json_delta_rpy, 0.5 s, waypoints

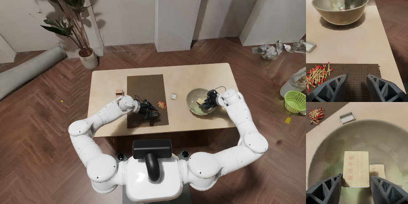R 504 -363 114, 38 41 -83, 71 -70 -3, 37. L 449 -30 100, 5 -78 -63, -100 -6 -1, 26. Camera -118 -1 1262, 49 -1 -87, -3 -100 -1

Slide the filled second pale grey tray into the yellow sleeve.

{"right": {"position": {"x": -4.9, "y": 5.1, "z": -55.0}, "rotation": {"roll": 4.5, "pitch": 4.9, "yaw": -1.9}, "grip": 0.41}, "left": {"position": {"x": 0.8, "y": 0.3, "z": 0.3}, "rotation": {"roll": 0.4, "pitch": 0.2, "yaw": -0.1}, "grip": 0.29}}
